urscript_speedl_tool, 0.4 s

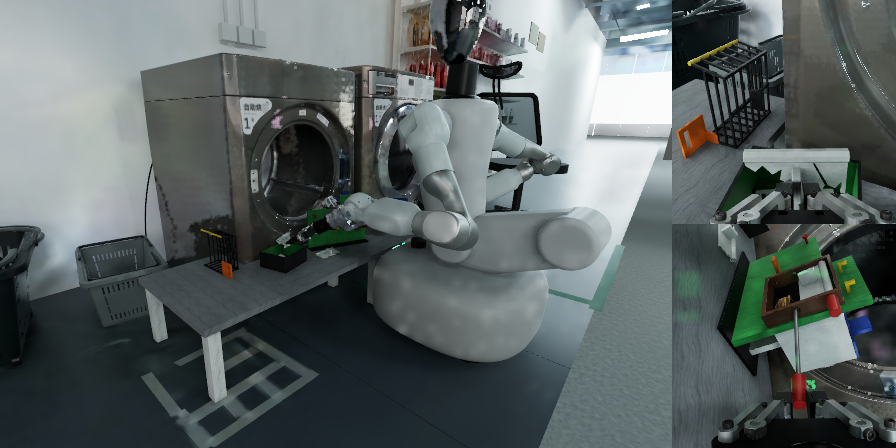R 264 404 1506, -97 20 14, -15 -93 32, 14. L -171 431 1191, -83 50 24, 28 0 96, 8. Camera 758, 0 29 96, 100 -1 0

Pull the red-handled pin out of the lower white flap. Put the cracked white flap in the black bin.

speedl(in_tool([0.000, 0.000, 0.000, 0.00, 0.00, 0.00]), a=5) # right
rq_move(255) # right
speedl(in_tool([0.000, 0.000, 0.000, 0.02, 0.00, -0.01]), a=5) # left
rq_move(166) # left
